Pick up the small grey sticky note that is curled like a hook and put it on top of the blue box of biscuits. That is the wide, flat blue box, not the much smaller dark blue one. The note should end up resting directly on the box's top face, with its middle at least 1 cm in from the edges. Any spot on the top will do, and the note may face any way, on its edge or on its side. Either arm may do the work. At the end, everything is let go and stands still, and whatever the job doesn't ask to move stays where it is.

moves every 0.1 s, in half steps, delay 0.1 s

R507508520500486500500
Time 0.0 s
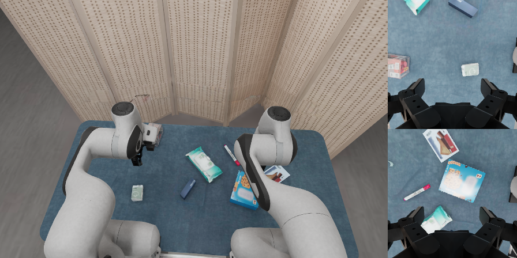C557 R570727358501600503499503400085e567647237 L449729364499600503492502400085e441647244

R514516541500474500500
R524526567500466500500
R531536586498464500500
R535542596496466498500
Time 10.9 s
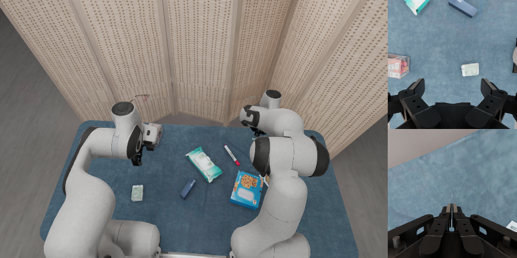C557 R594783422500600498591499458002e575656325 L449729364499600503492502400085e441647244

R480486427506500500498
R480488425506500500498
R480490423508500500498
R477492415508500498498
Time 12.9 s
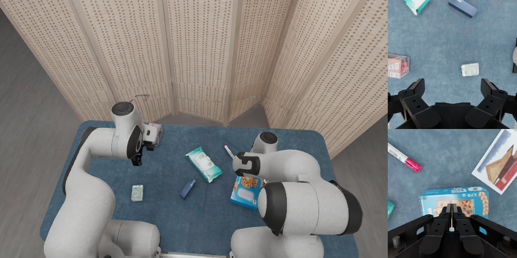C557 R578783364499600497591499458002e571638284 L449729364499600503492502400085e441647244

R486512471508500498498
R489510479508500498498
R491512488508500500498
R494512496508500500498
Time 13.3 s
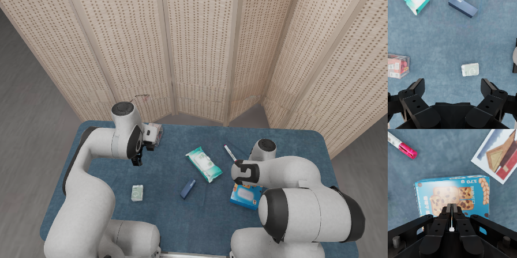C557 R576785358500600497591499458002e570638281 L449729364499600503492502400085e441647244

R494514502506500500498
R494516504
R494518506
R494518508
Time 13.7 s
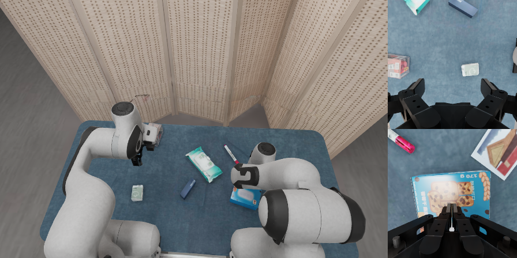C557 R576786355500600498591499458002e570638280 L449729364499600503492502400085e441647244

R497516510
R497512514
R497510516
R499508516
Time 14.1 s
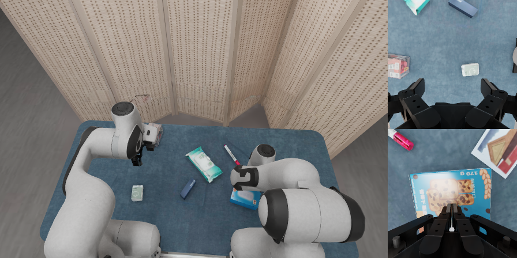C557 R575787354500600498591499458002e570638281 L449729364499600503492502400085e441647244

R499508516
R499508516
R499508516
R499508516
R499508514
R499506510
R500504508
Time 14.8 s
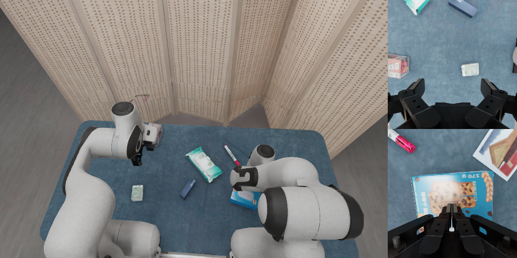C557 R575788355500600500591500458002e570638282 L449729364499600503492502400085e441647244

R500500508
R502500508
R502498508
R502498508
R502498508
R502498508
R502498508
R502498508
R502500506
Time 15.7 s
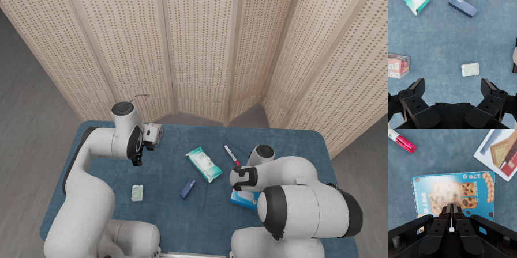C557 R575788356500600500591500458002e570638283 L449729364499600503492502400085e441647244

hold
hold
hold
hold
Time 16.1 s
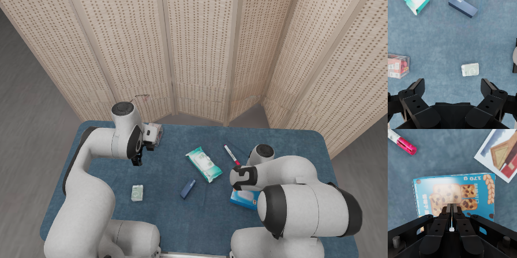C557 R575788356500600500591500458002e570638283 L449729364499600503492502400085e441647244

hold
hold
hold
hold
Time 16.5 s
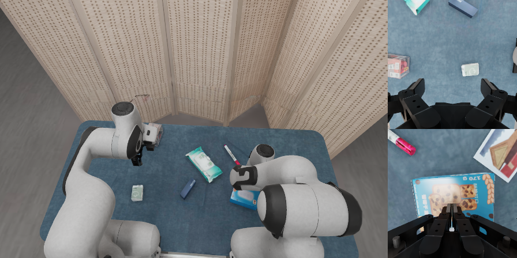C557 R575789356500600500591500458002e570638283 L449729364499600503492502400085e441647244

R500498500500498500540
R500498500500498500540
R500498500500498500540
R500498500500498500540
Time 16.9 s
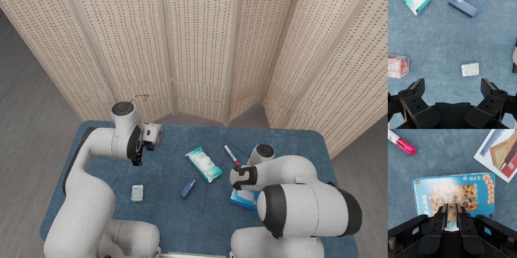C557 R575789356500600500591500458017e570638283 L449729364499600503492502400085e441647244

R500490498500498500540
R500482498500498500540
R500460498500498500540
R502440496500498500537
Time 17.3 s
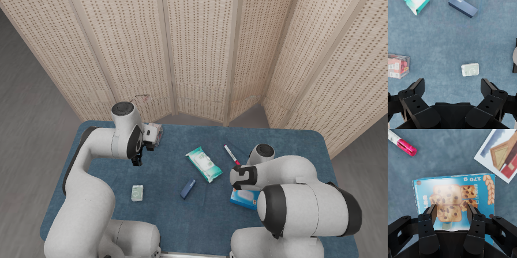C557 R575788357500600500591500458052e570638282 L449729364499600503492502400085e441647244

R502416494500500500529
R502398492500500500520
R501386490500498500512
R501382488
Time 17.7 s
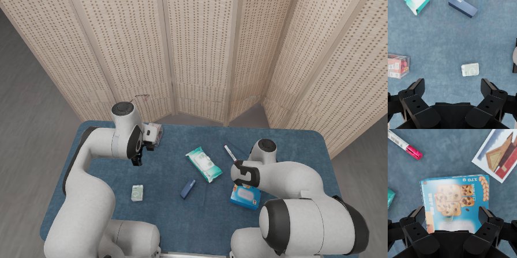C557 R575779358500600500591500458084e570638273 L449729364499600503492502400085e441647244

R501412486
R501446484
R501476482
R501492480
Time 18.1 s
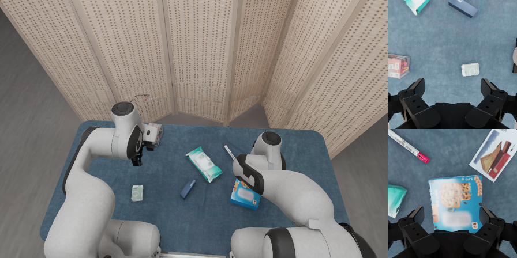C557 R575766359499600502591501458085e569639259 L449729364499600503492502400085e441647244

R501498480
R501500482
R503498482
R503498482
R503498482
R503498482
R503498482
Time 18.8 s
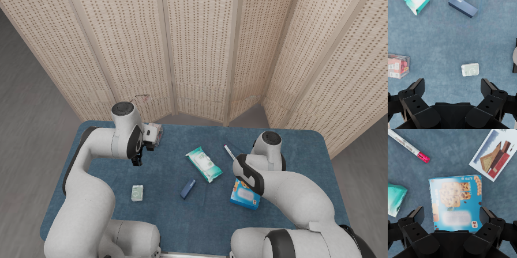C557 R575766358499600501591501458085e569639258 L449729364499600503492502400085e441647244

R503498486
R503498490
R504498492
R504498494
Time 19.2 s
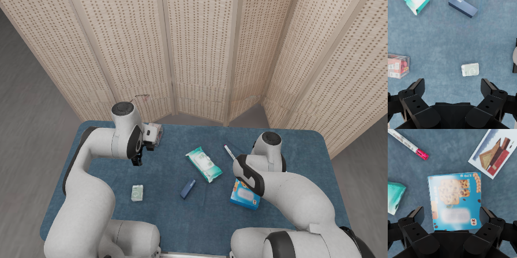C557 R575766357499600500591501458085e569639258 L449729364499600503492502400085e441647244

R504498496
R504498498
R504500498
R504500498
R504500498
R504500498
R504500498
R504500498
hold
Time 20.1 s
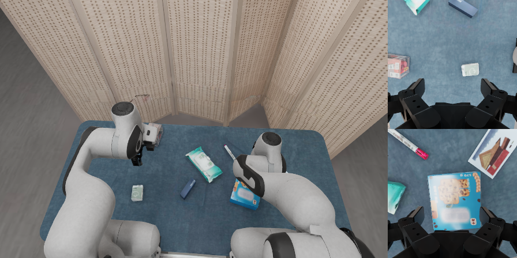C557 R575766356499600500591501458085e569640257 L449729364499600503492502400085e441647244

hold
hold
hold
hold
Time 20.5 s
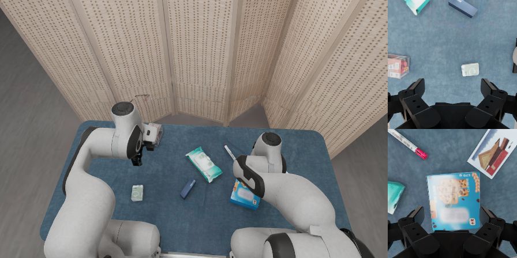C557 R575766356500600500591500459085e569640257 L449729364499600503492502400085e441647244

hold
hold
hold
hold
